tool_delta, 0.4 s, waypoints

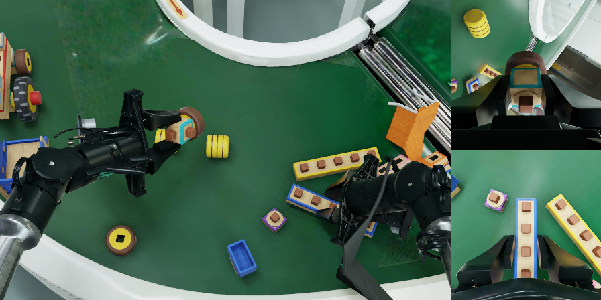R 174 980 364, -46 86 21, 42 0 91, 31. L -77 827 432, 67 48 56, 3 -78 63, 31. Camera 1019, 0 90 43, 100 0 0

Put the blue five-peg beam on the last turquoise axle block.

R505500488501501500469 L500500500500500500469
